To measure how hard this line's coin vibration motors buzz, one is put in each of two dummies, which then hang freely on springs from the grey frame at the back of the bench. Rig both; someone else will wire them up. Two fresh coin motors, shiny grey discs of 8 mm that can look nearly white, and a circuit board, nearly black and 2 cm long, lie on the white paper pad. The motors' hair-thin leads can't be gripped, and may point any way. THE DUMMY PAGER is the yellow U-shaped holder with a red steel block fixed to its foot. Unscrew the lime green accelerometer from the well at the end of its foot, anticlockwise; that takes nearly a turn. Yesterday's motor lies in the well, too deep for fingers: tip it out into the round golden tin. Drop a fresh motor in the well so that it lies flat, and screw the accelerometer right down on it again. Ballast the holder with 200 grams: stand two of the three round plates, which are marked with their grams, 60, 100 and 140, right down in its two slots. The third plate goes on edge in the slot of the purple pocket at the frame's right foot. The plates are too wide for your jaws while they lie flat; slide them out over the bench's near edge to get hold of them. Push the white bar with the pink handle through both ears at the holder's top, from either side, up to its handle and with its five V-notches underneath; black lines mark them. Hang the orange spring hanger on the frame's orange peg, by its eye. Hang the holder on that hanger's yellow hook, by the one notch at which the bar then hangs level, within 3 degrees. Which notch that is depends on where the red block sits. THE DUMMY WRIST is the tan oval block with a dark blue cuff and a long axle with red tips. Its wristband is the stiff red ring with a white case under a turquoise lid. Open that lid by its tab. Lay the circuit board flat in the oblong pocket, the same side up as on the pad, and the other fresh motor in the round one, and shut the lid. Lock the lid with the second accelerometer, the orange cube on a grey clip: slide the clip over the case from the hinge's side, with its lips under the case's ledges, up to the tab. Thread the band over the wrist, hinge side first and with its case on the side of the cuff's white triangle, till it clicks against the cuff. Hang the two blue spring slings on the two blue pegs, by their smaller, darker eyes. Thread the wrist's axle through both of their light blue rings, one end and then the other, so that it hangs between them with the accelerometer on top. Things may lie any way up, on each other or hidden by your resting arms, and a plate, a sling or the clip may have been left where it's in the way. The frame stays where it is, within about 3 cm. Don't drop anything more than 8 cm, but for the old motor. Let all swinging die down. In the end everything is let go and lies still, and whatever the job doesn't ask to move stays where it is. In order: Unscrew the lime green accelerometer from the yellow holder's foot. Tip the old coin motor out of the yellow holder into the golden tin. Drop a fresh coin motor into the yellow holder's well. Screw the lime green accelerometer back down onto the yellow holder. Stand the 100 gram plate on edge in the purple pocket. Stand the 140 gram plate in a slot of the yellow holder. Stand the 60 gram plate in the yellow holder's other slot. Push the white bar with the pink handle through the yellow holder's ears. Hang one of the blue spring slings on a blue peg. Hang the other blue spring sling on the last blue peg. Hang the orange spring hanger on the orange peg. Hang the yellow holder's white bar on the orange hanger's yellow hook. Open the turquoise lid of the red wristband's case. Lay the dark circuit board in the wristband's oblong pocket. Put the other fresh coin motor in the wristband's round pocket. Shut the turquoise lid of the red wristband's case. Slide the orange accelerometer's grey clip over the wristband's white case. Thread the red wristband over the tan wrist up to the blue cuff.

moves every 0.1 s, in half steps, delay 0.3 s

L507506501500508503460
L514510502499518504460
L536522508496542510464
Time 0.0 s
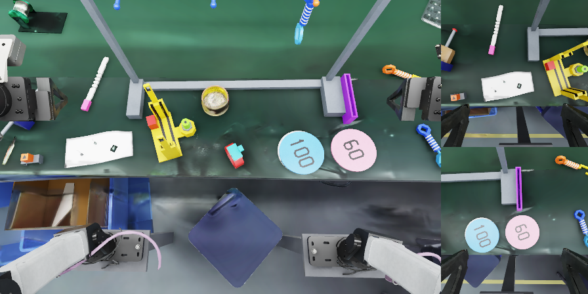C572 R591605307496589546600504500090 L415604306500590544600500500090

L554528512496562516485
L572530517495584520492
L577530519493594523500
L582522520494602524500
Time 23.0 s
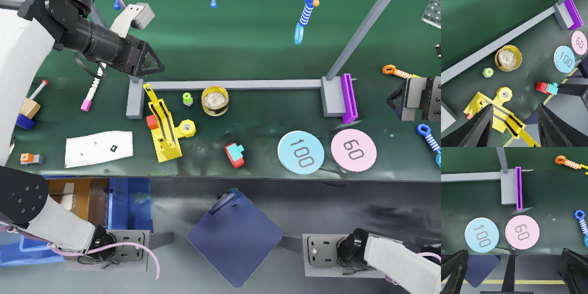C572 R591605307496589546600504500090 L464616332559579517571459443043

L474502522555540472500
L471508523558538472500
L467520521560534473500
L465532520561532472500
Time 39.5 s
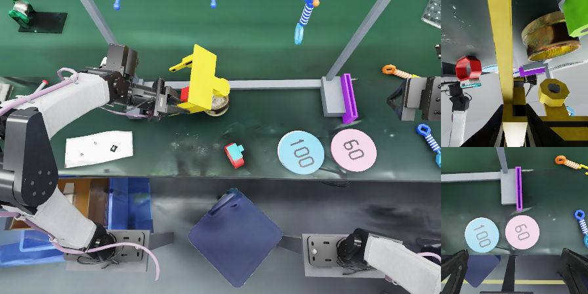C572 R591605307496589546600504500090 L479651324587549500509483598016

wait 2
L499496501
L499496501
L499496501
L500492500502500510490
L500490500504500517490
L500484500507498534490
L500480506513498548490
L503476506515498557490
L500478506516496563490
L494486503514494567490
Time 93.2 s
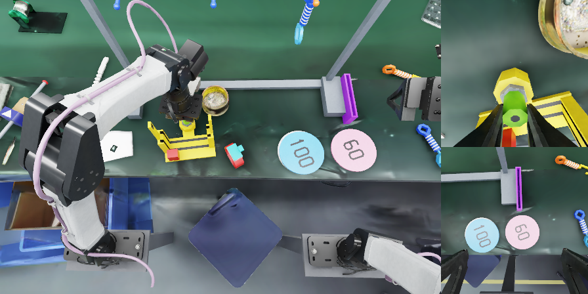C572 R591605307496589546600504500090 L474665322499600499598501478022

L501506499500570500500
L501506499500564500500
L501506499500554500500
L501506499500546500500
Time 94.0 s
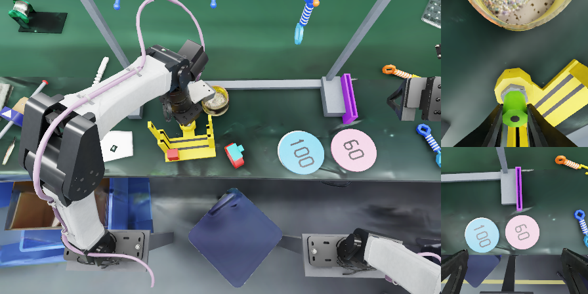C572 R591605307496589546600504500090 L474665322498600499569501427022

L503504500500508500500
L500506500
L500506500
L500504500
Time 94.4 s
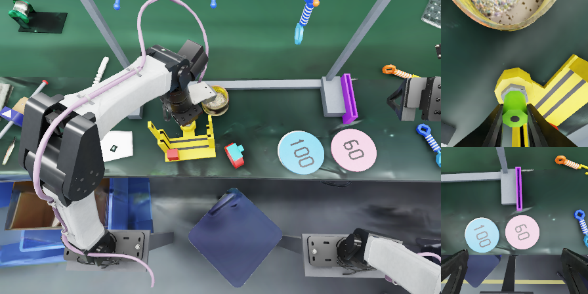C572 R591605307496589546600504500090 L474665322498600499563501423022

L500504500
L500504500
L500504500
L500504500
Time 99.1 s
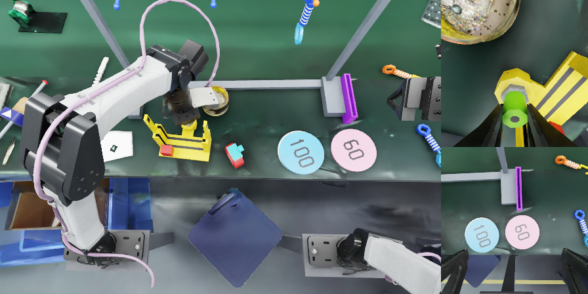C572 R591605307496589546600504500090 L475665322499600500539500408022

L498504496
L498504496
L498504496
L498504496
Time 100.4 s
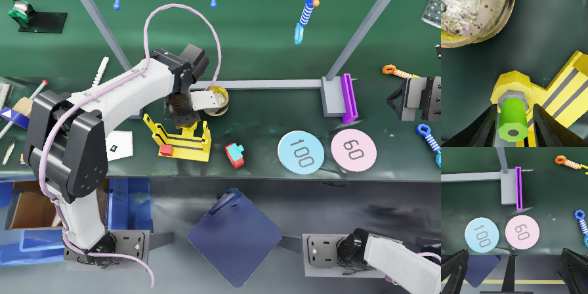C572 R591605307496589546600504500090 L475669322498600499536499407034

L503476503
L503476503
L503478503
L502482504
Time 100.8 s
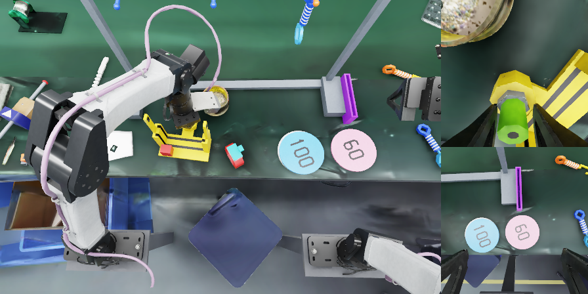C572 R591605307496589546600504500090 L475669322497600498536499407034

L502488504
L500496503
hold
hold
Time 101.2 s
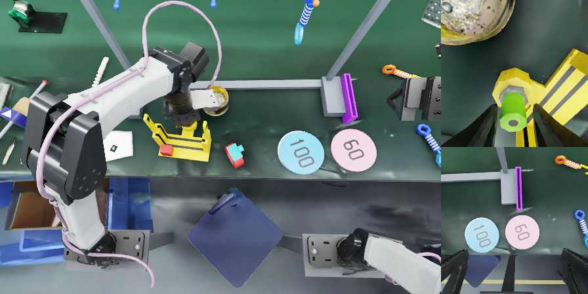C572 R591605307496589546600504500090 L475666322498600500536500407034

hold
R494512503497502500486 L500496500
R490524505494506500486 L501488501
R476560511486516503492 L501480501501500499500
R465592517479524505500 L501474501
R453622525473534505500 L500470500503500497500
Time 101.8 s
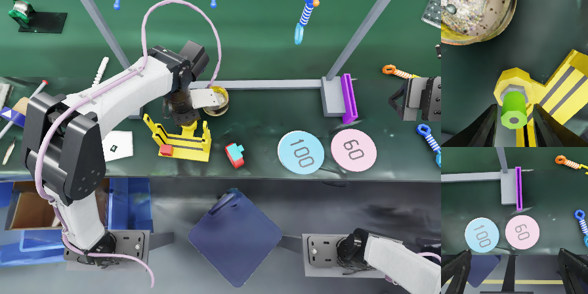C572 R591606307496589545600504500080 L475665322498600500536501407034

R452638532471542506500 L500468500
R449646538469548504500 L499466499
R452646540472550504500 L499466499
R449644540472552504500 L498466496
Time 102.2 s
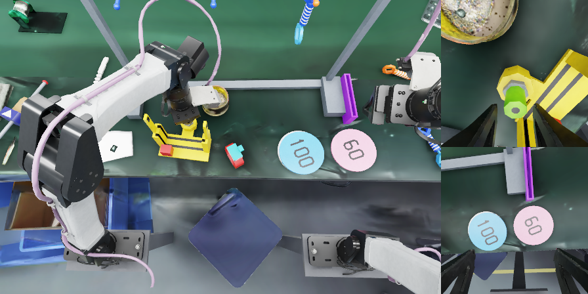C572 R583621307496594533599507493076 L475662323499600501536501407034

R446644538472552504500 L498466496
R451634533475548504500 L497472494
R456626527476542502500 L497480494
R472596515486532501500 L497490494
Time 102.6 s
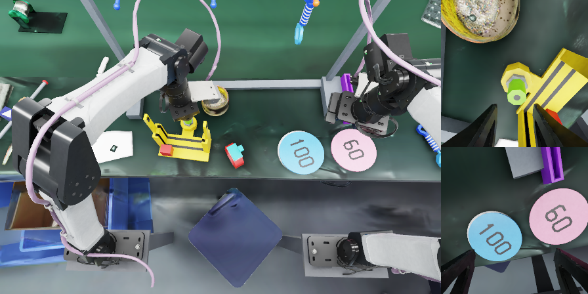C572 R574645312498599514596506472076 L476657323499600502536502407034

R483572509493520502500 L498494496
R493546502499512501500
R497534497500508500500
R498526493
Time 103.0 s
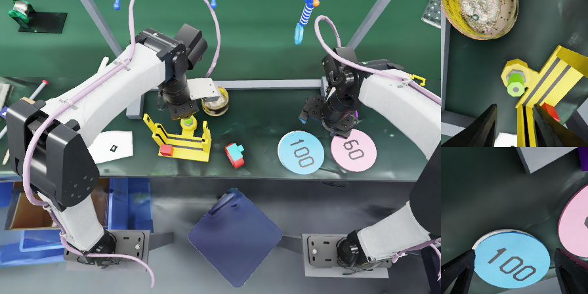C572 R568664316499600502589502455076 L475654323499600502536502407034

R500520492
R500516492493500499500
R499516489491500498500
R501512487493500499500
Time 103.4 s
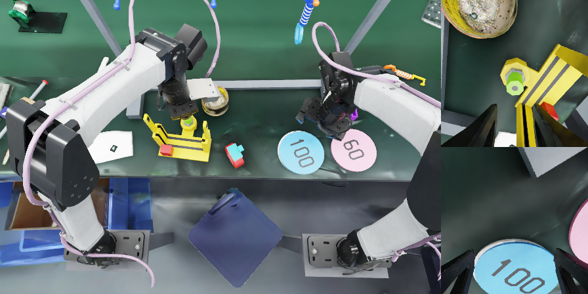C572 R567668318498600505587504452076 L475653322499600501536502407034

R501506490
R501500493
R501500493
R501498496
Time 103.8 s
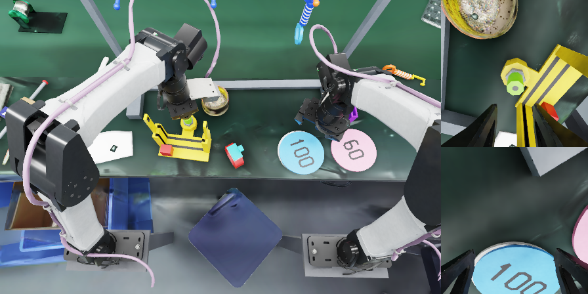C572 R567670317498600503587503451076 L475653322499600501536502407034

R501498496
R500498497
hold
hold
hold
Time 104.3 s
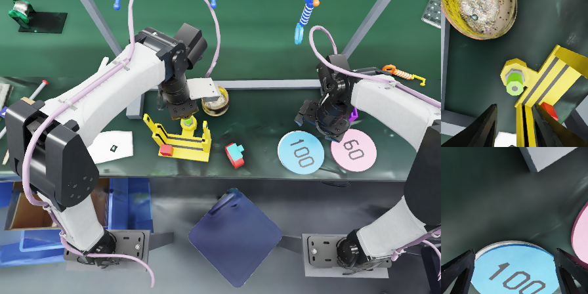C572 R567670316498600502587502451076 L475653322499600501536501407034

hold
R500508500
R501518499
R500518500
R500520506503500500500
R499520510
R500522508
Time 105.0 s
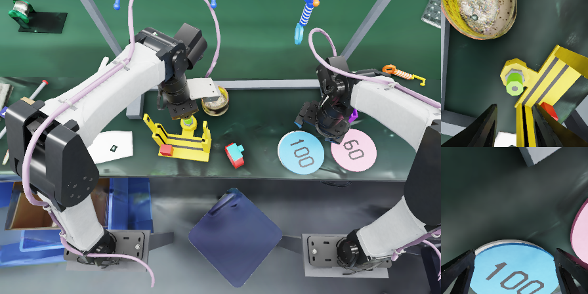C572 R567671315499600500587501451076 L475653322500600501536501407034

R502524507
R500524508
R500522508
R500520508
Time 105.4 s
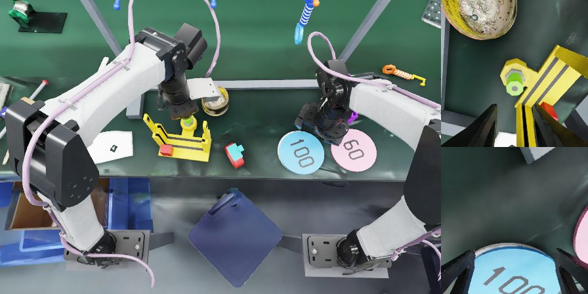C572 R567673315498600501587502451076 L475653322500600501536501407034

R500516508
R500512508
R500510506
R500510506
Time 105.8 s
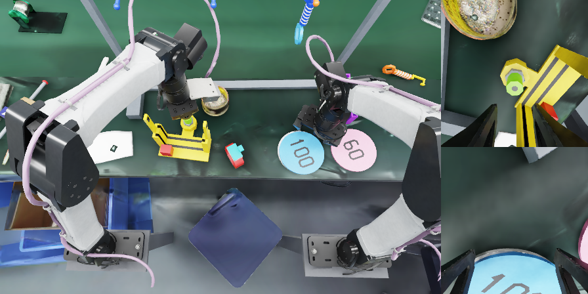C572 R567675315498600501587502451076 L475653322500600501536501407034

R502510504
R502508504
R500504503
hold
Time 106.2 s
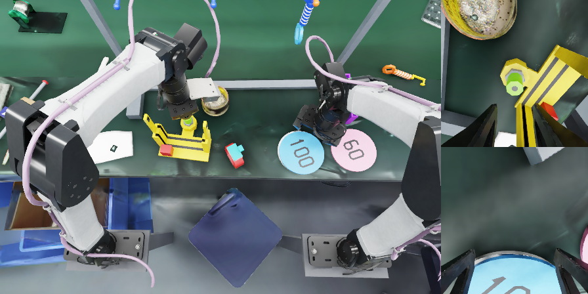C572 R567676315498600502587502451076 L475653322500600501536501407034

hold
R501504501
R501506501
R501506501
R501508501
R501508501
R501508499
R501508499
R501508499
R501508499
R501508499
R501508499
R501508499
R501508499
R501508499
R501508499
R501508499
R501508499
R501504499
R501500499499498499500
R501496499
R501494499
R501490501
R501488501
R501488501
R501488501
R501488501
R500488503
R501488501
R500488503
R500490503
R500492503
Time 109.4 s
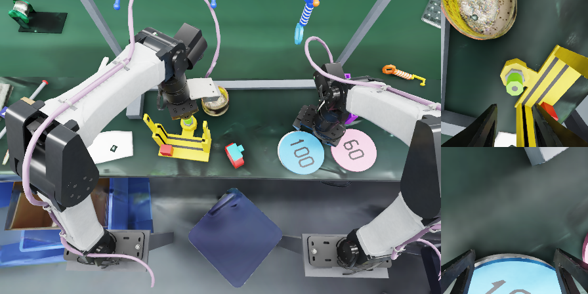C572 R567676315499600501587502451076 L475653322500600501536501407034

R500494503
R500494503
R499494504
R499496504
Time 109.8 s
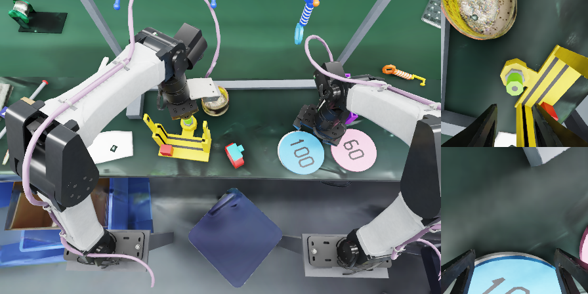C572 R567675315499600501588501452076 L475653322500600501536501407034

R500496503
R499496501
hold
hold
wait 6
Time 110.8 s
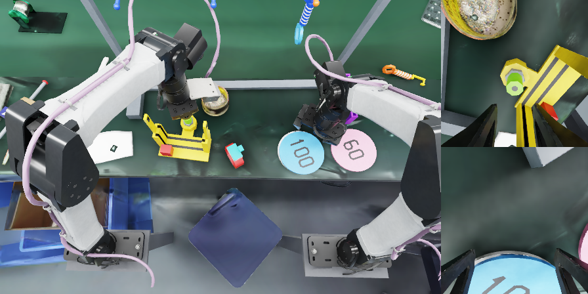C572 R567675316499600501588502452076 L475653322500600501536501407034

hold
R498502496
R495502493
R494502489
R494504486
R495506482
R496506483
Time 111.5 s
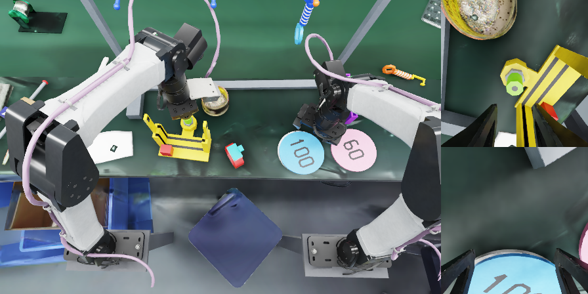C572 R567674316499600502588502452076 L475653322500600501536501407034

R496506483
R495506485
R494506483
R494506483
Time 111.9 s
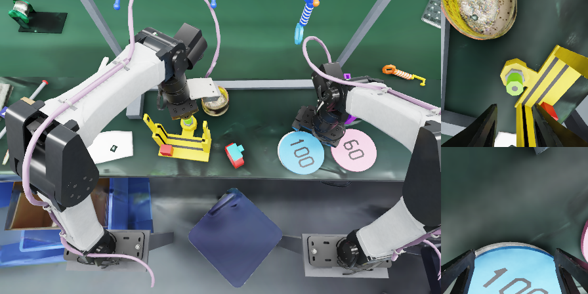C572 R566674314499600502588502453076 L475653322500600501536501407034

R495506485
R497506486
R499508489
R501508493
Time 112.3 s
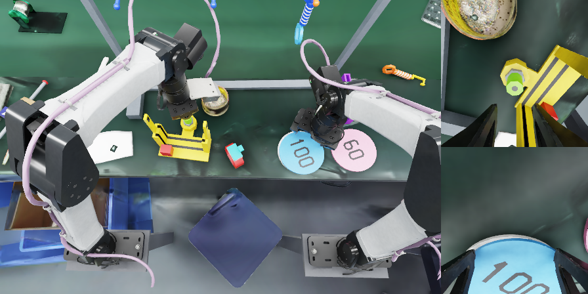C572 R564674312499600502588502453076 L475653322500600501536501407034

R503508494
R501506496
R503506494
R501506496
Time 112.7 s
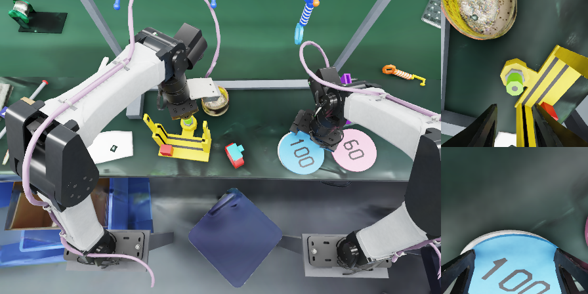C572 R564674311499600502588502453076 L475653322500600501536501407034

R501504496
R501504496
R501504496
R501504496
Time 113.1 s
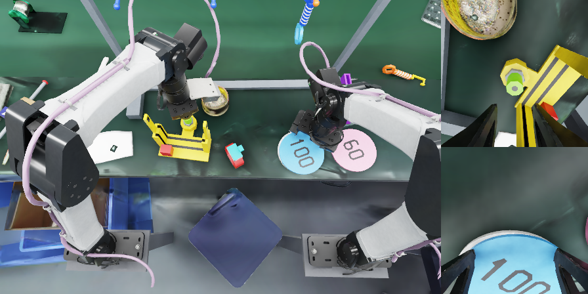C572 R564674311499600502588502452076 L475653322500600501536501407034

R501504496
R501504496
R501504496
R500504497
R501504496
R500504497
R504504501
R506504505
R509502511
R508502515
R509502517
R509504519
R509504519
R507506520
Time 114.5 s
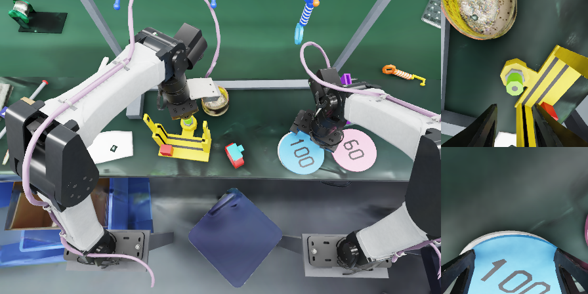C572 R564674311499600502588502452076 L475653322500600501536501407034

R507506520
R508506521
R508506521
R507506520
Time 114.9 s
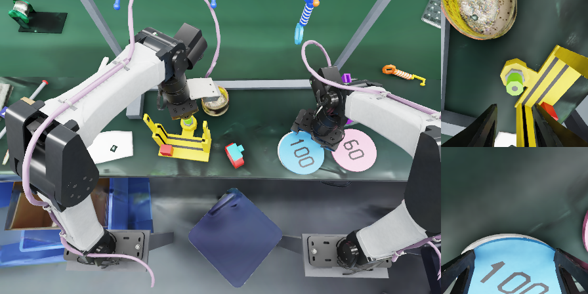C572 R565674311499600501587502451076 L475653322500600501536501407034

R507506520
R505506518
R505506515
R503506511
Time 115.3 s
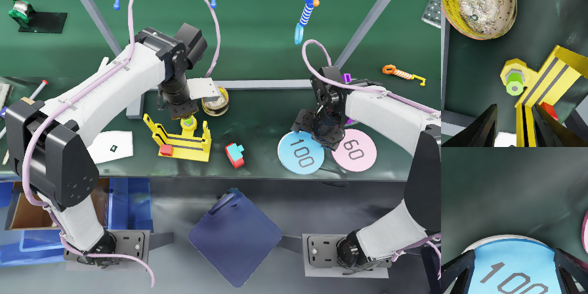C572 R565674312499600501587502452076 L475653322500600501536501407034

R503506508
R503506508
R503506508
R503506508
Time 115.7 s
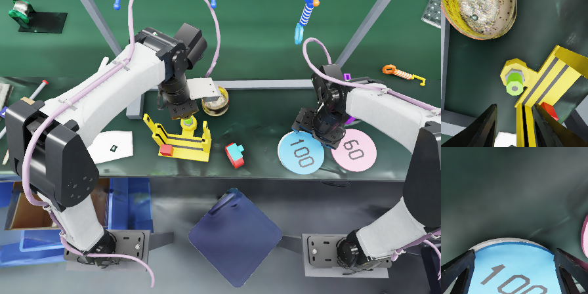C572 R566674313498600500588502452076 L475653322500600501536501407034

R502506507
R502506507
R502506507
R502506507
R502506507
R502506507
R503506508
R505506510
R505506513
R506506514
R506506511
R505506510
R503506508
R503506508
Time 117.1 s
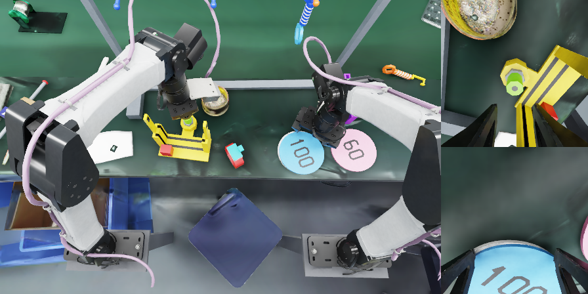C572 R566674313498600500588502453076 L475653322500600501536501407034

R503506508
R505506507
R503506508
R505506507
R505506507
R505506507
R503504508
R503504506
R505504507
R503506506
R503504506
R503504508
R505504510
R503504511
R505506510
R500496506
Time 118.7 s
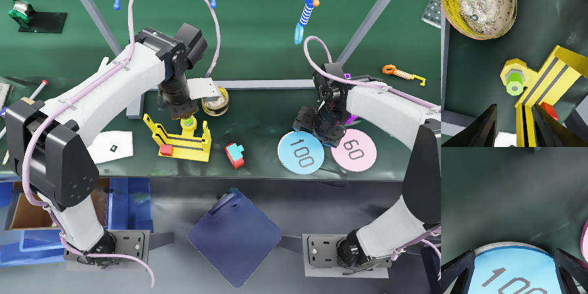C572 R566674314498600500588502453076 L475653322500600501536501407034

R499490501
R497490500
R499490501
R499490501
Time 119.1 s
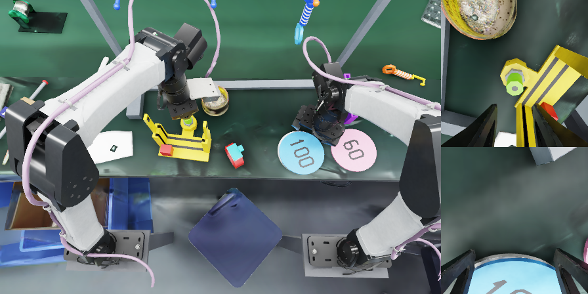C572 R567676316499600502588502452076 L475653322500600501536501407034

R499490501
R497490500
R497492500
R497492497
R497494497
R497494497
R497494500
R497494500
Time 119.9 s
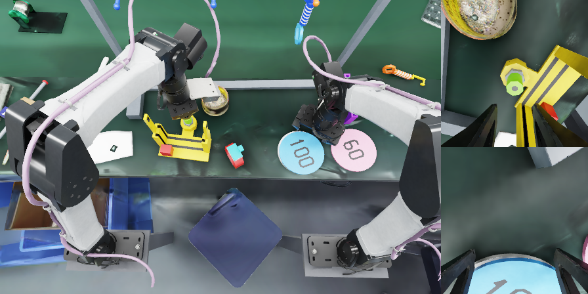C572 R567676316499600502588501452076 L475653322500600501536501407034

R497494503
R497496503
R497496503
R497496503
